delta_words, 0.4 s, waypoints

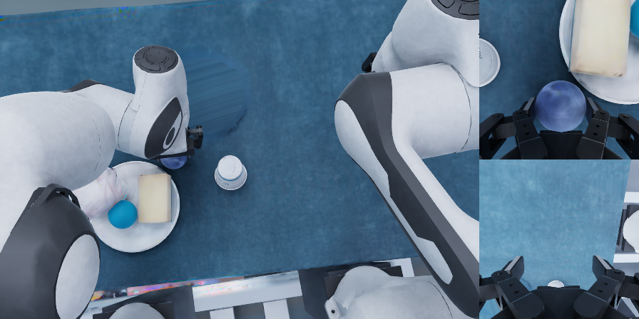R 223 694 235, 3 100 -4, 17 -4 -98, 85. L -149 956 235, -5 97 -24, -99 -9 -14, 59. Camera 994, 0 97 22, 100 0 0

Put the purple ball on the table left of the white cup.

L right 2 up 1 near 2 tipaway 0 close 40
